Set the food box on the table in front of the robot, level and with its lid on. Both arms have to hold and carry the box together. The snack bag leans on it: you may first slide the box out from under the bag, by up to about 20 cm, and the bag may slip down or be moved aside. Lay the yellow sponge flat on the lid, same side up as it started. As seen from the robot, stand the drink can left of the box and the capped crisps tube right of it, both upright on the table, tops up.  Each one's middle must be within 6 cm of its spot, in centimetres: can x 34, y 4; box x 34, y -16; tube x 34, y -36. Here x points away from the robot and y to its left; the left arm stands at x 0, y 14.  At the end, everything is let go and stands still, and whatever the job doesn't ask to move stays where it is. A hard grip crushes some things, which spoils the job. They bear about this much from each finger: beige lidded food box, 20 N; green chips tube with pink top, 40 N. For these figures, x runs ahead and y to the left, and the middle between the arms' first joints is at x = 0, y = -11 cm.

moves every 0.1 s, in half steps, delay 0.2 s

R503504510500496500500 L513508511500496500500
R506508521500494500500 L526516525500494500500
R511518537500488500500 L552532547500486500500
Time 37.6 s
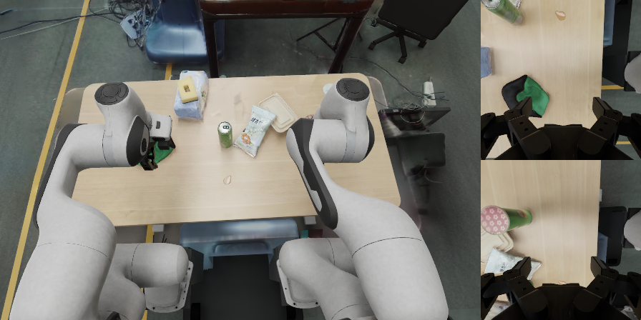C568 R562707343498600502503502400085e565625224 L438708339501600501501501400085e441624221

R515526554498484500500 L576548565496482500500
R523538574496478498500 L600564586494476497500
R528546589494474497500 L615574601492474497500
R532552603492470495500 L622578612492472497500
R532556611490466495500 L624580616490470495500
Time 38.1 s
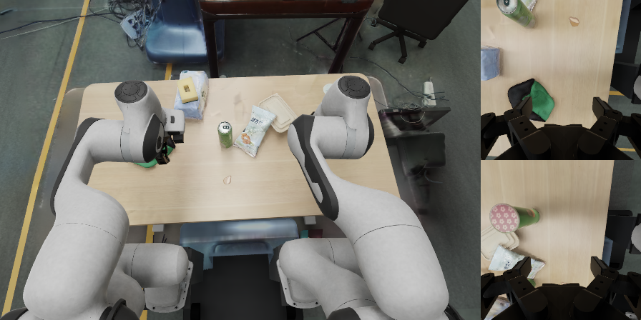C568 R563709349498600505510505401085e565623229 L447712347499600504510504401085e442621229

R531558615490466495500 L624580618490470495500
R529558617492466495500 L624580618491470493500
R528554611492468495500 L622578616492470495500
R524550605494468495500 L618578616494470497500
R522542590494472495500 L605572606494474499500
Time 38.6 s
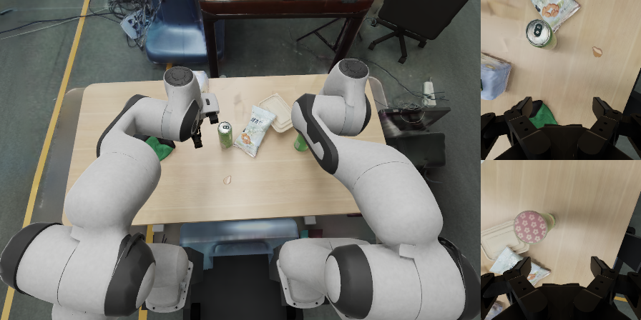C568 R569717367498600503529503404085e566617251 L468725366499600503528503404085e445617257

R519536578496476496500 L595566597494476499500
R514528560496480498500 L573554579496482500500
R510522547496484498500 L554542563498486502500
R505516531498490498500 L532528541498490502500
R500512520498494498500 L518516524498494502500
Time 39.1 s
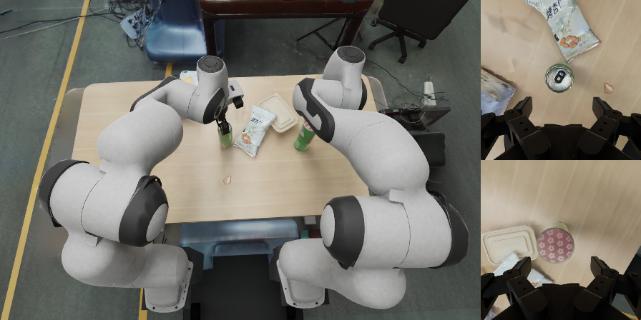C568 R573723381499600501543501409085e566617269 L486736383501600501543500410085e446621281

R499508512 L507508513
R499508508 L501506506
R499508506 L502506504
R501508506 L500508502
R501508506 L502508502
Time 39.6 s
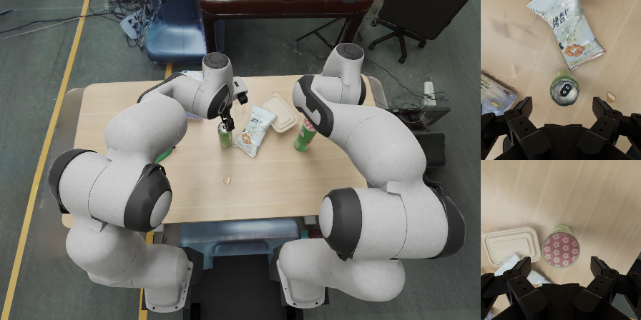C568 R573724384499600501544501410085e566617272 L489737386502600500545500411085e447623287

R501506506 L502508500
R502504504 L504506500
R502502502 L502504500
hold
hold
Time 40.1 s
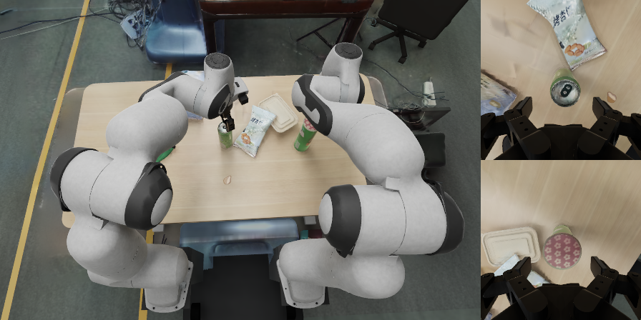C568 R573725384500600500546500411085e566617273 L489738387500600500546500411085e447623288

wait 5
R500518496 L499514494
R500536496 L501530490
R501558494 L501552488
R501576494 L503572486
R501586494 L503582490
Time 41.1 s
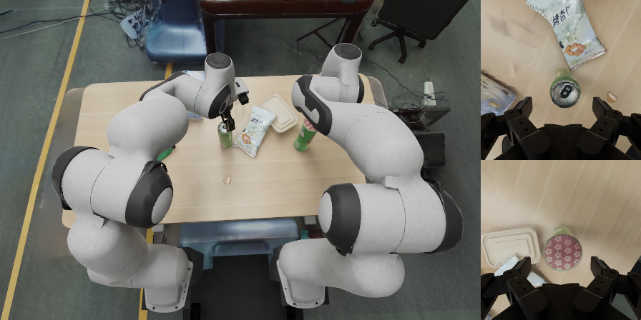C568 R573726385500600500546500411085e566618275 L489740386500600499546499411085e447624289

R500588496 L503586492
R500578498 L500574496
R500566498 L498562498
R498542498 L498538500
R498524498 L498520500
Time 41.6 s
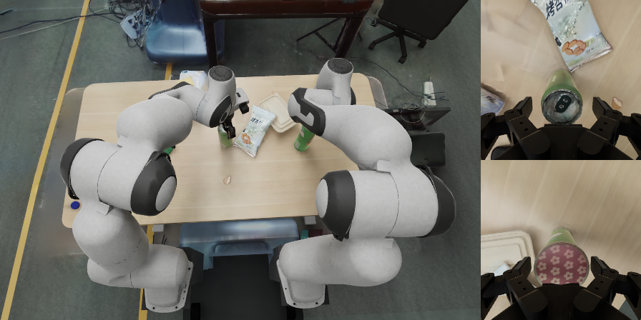C568 R574741384501600500546499411085e566619281 L490754385500600498546498411085e448627295

R496510498 L498508500
R496504498
R496502496
R496504496 L498502496
R496504496 L497502494
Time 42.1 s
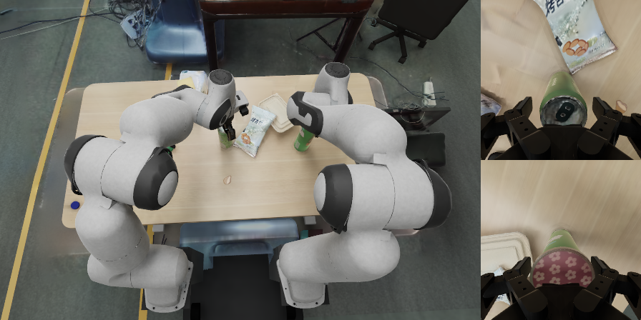C568 R574744384502600499546499411085e565620284 L490756385500600498546498411085e448628297

R496502496 L497500494
R496502496 L496496496
L496494498
L498492498
L498494498
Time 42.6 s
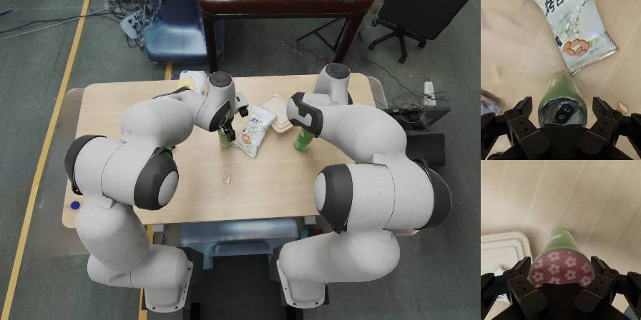C568 R573745384501600500546499411085e565620284 L490757385500600499546499411085e448628297

L498496498
hold
hold
hold
hold
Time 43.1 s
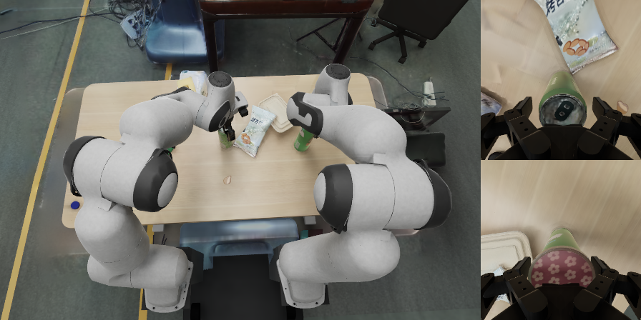C568 R573745384500600500546500411085e565620284 L489756385500600500546500411085e448628296

hold
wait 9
R500500500500500500460 L502500500500500500460
R500500500500500500460 L502500500500500500460
R500500500500500500460 L502500500500500500460
R500500500500500500460 L502500500500500500460
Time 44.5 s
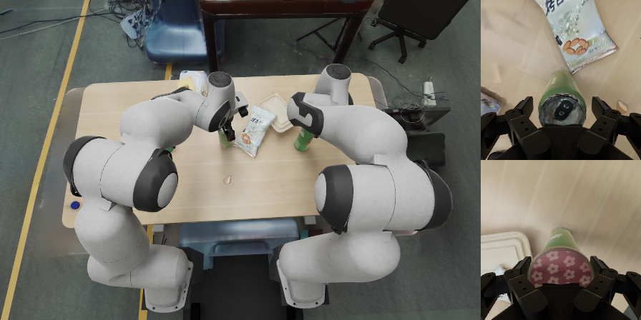C568 R573744384500600500546500411067e565620283 L489756385500600500546500411068e448627296

R500500500500500500460 L502502500500500500460
R500500500500500500460 L500500500500500500460
R500500500500500500460 L500500500500500500460
L500500500
L500500500
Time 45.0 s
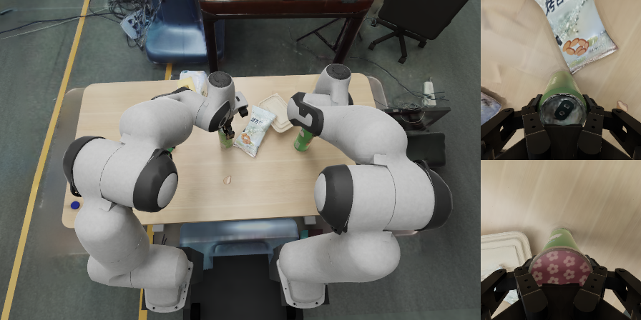C568 R573744384500600500546500411062e566619282 L489756385500600500546500411055e448627295

L502500500
L500500500
R500484500 L500484500
R500468500 L500466500
R498444484500492500490 L486440483500492500490
R495424467498486500490 L473416467500486500490
R489432429498470500490 L446418437502470500490
R484448394500458500490 L420432406502458498490
R481472364500448498490 L399454380502450498490
R480490347500444496490 L386472365500446498490
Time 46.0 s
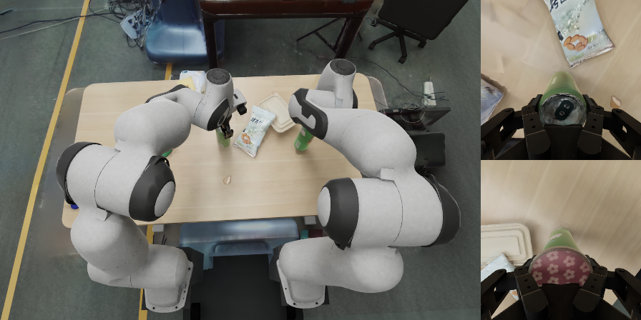C568 R572736380499600500554501416062e566618274 L486750382499600499553500415055e447624290

R481496343501444494490 L386482365502444496490
R480496347503442494490 L392484371506442497490
R482504368502448496490 L402490384508448497490
R483510386502454496490 L413494397508452497490
R487526420502466496490 L437510424508464497490
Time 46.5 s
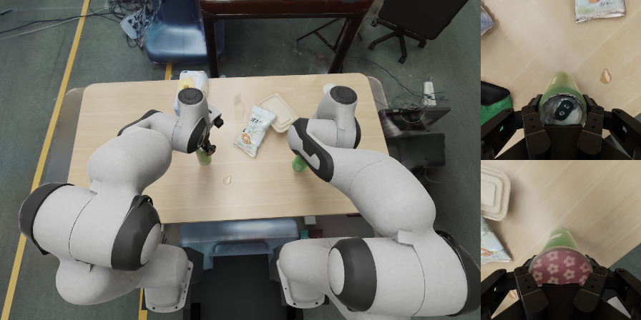C568 R568735352498600499581501442062e567617249 L465748357498600497580500440055e444617267

R493540447502476496490 L457528448508472497490
R496542476502486496490 L478532474507482495490
R501538494502492496490 L491532489505490494490
R502530504500494496490 L498526502505494494490
R503524510 L501522510504496496490
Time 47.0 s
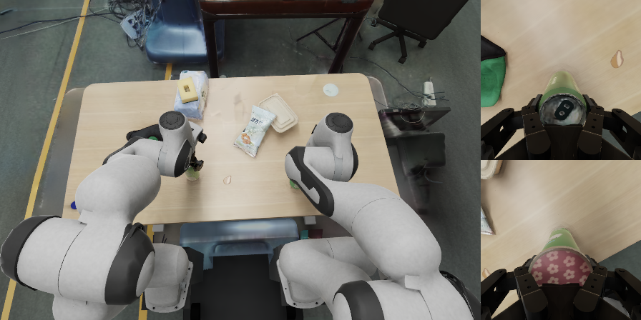C568 R566741340499600500588501453062e568620236 L456753346498600498588501453055e444616257

R503518514 L501516512502496496490
R503514514 L501510512502496496490
R503510514 L501504512
R503508514 L501502512
R503508514 L501502512
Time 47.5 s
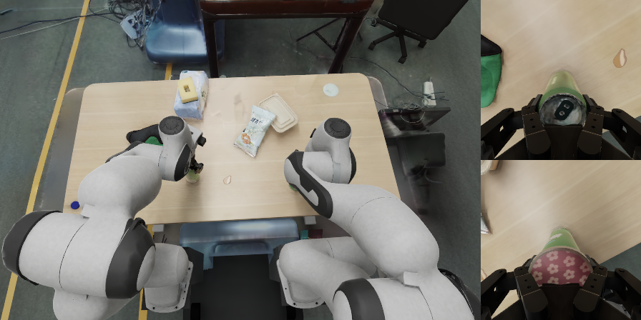C568 R566744339499600500589501454062e569620237 L456756345498600499589501454055e444616259

R503506514 L501502512
R501506514 L501502510
R501504512 L503502508
R501500512 L503502506
R501500506 L504502504
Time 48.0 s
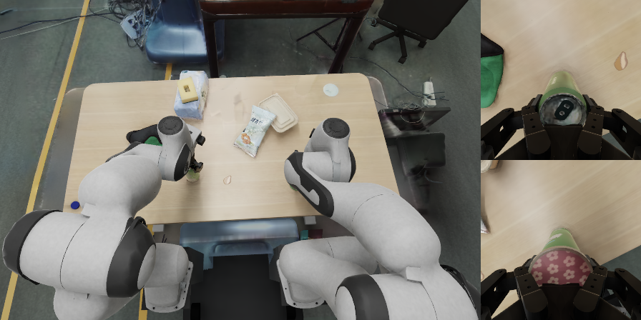C568 R566744340499600500590501456062e569619239 L456756346499600500589501455055e444616260

L504502504
L504502502
hold
hold
hold
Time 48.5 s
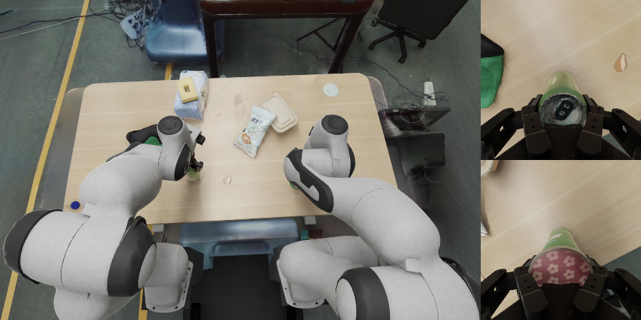C568 R566744341500600500590500455062e570619241 L456756347500600500590501456055e444616260

hold
hold
hold
hold
R500500496500500500523 L498502498498500500530
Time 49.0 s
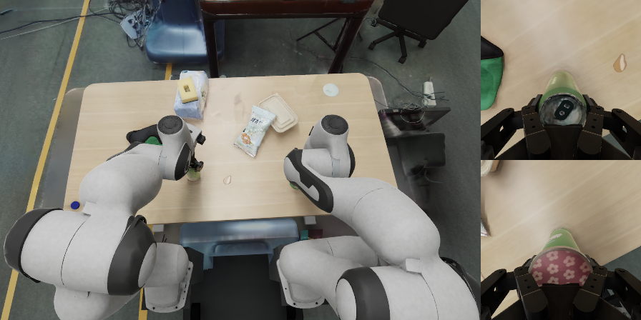C568 R566744341500600500589500455062e570619241 L456756347500600500589500455055e444616260

R500500496500500500523 L498502498498500500530
R500500496500500500523 L498502498498500500530
R500500496500500500516 L498500500500500500522
L498496502500500500510
L498494502
